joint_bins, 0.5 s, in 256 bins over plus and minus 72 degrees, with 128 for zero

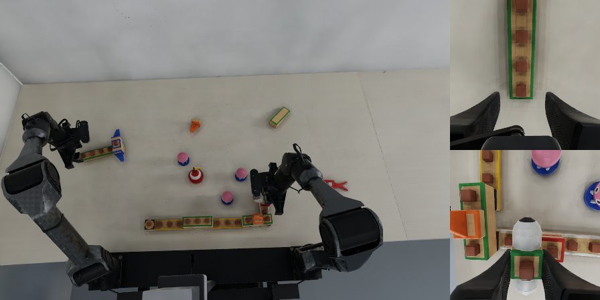R joints 12 87 -39 19 53 -89, 192 -203 84, -13 20 -97, 99 -1 -13, 31. L joints 21 124 -88 -4 58 102, 388 444 52, 1 -5 -100, -98 -22 0, 51. Camera -40 -48 1013, 40 -3 -92, -5 -100 1

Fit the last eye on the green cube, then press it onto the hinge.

144 124 134 110 117 156 0 128 128 128 128 128 128 131
